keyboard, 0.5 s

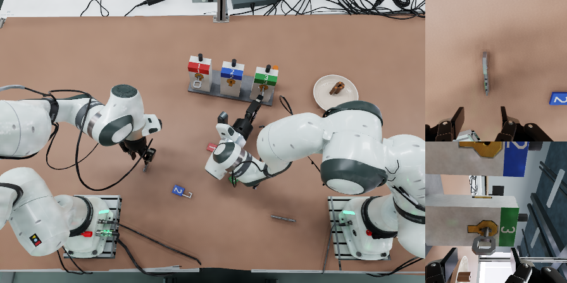R 174 916 478, 53 -2 85, -2 -100 -1, 72. L -296 948 246, -11 95 -30, 93 -1 -36, 52. Camera 1043, -2 95 32, 100 2 0

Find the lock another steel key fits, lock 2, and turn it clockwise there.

R> d6 w12 L> x1
